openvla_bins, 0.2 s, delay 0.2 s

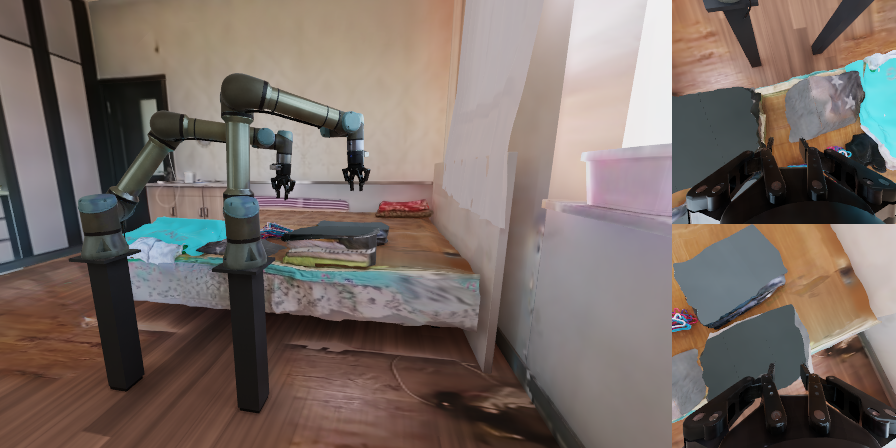R 95 -164 1301, 5 96 27, 82 11 -56, 44. L -276 -139 1441, -9 97 23, -90 -18 39, 44. Camera 438, 0 -98 -18

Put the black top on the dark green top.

104 98 129 123 125 132 128 108 105 129 130 136 134 128
